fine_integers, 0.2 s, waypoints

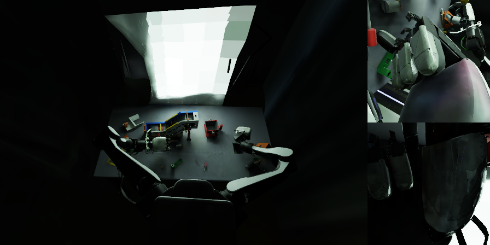R 431 -309 57, 11 14 -98, -86 51 -2, 27, tips 30 98 74, 32 45 78, 27 73 8, 43 70 -3, 56 69 -17. L 329 193 67, 7 -21 -98, 13 -97 22, 12, tips 28 -88 77, 28 -49 79, 22 -72 16, 38 -71 6, 54 -70 -5. Camera -198 31 1221, 54 4 -84, 9 -100 2
43104,-30898,5663,-14758,25812,1084,2736,2992,9762,7353,3231,4461,7786,2673,7332,800,4292,7044,-333,5607,6919,-1730,32887,19342,6676,29193,2007,844,1234,2762,-8792,7722,2802,-4864,7899,2162,-7209,1647,3754,-7139,602,5430,-6969,-525

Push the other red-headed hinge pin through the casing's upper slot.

43121,-30892,5677,-14772,25805,1077,3171,2992,9747,7352,3235,4508,7770,2674,7332,802,4290,7044,-336,5607,6919,-1730,33506,19747,7171,28882,2745,1049,0,2761,-8799,7724,2802,-4860,7900,2159,-7209,1643,3750,-7139,595,5430,-6969,-525
